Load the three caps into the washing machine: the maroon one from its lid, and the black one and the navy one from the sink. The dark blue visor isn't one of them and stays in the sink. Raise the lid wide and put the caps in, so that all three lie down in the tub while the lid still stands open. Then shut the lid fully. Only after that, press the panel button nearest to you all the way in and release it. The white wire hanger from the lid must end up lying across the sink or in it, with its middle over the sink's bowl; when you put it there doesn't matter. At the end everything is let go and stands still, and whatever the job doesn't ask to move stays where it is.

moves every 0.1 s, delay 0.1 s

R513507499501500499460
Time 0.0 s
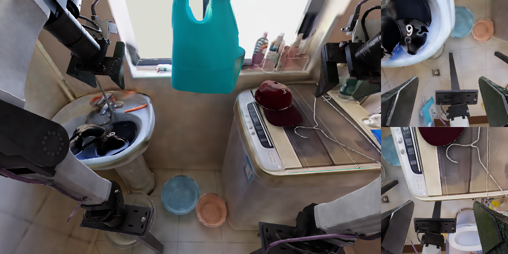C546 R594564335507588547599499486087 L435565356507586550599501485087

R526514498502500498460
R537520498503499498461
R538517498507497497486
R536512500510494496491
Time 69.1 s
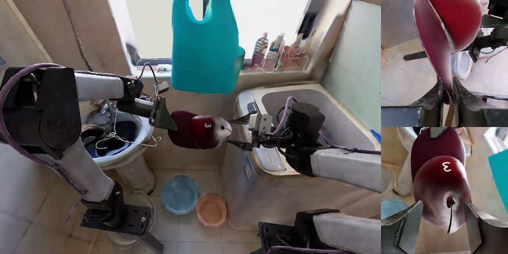C546 R527598338407511535523443579061 L485606348594535499528422444011

R483503522506497497500
R483506518506498499500
R490497517508501499500
R493492520509502500500 L501498500
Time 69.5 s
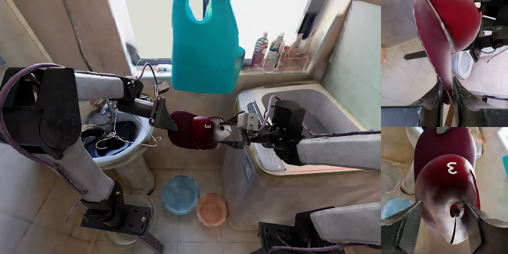C546 R522604341405514529517446583061 L484607348593536499529423444011

R493490520510503500500 L501497499
R492492521509503500500 L501497499
R493491519509503500500 L501497499
R494490519508503501500 L501497499
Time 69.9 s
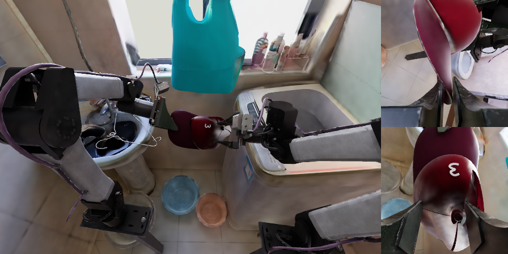C546 R520606343405515528516445582061 L484607348593536499529423443011

R494489519508503501500 L501497499
R494489520508503501500 L501498499
R494489519508503501500 L501498499
R496487518508503501460 L501498499
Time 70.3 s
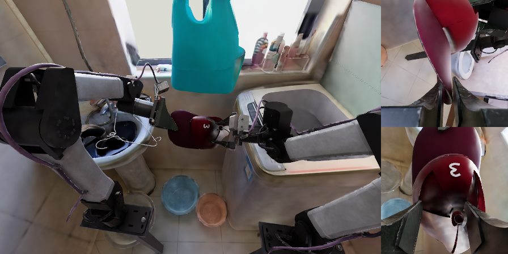C546 R518608344405515527515445582061 L484607348593536499529423443011

R498486516508503501460 L501498498
R499487514507503501460 L501497499
R499488511507502500464 L500497498
R499488511508502500464 L500497498
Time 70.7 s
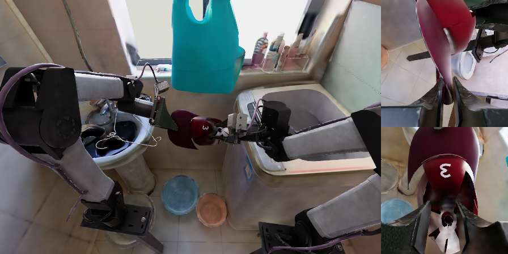C546 R517608346405515529516445582037 L484607349593536500529424441012

R499488511508502500464 L501497497
R499488511508502501490 L501497497
R499488510507502501490 L501497498
R499488510507502501490 L500498498
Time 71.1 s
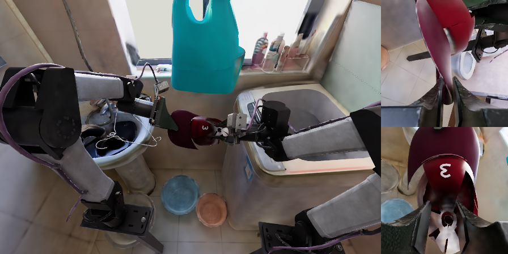C546 R517608346405515529516445582037 L484607349593536500529424441011

R500487509507502501490 L500498498
R501488508507502501490 L500498498
R501488508507502501490 L500498498
R501489507507502501490 L500499498
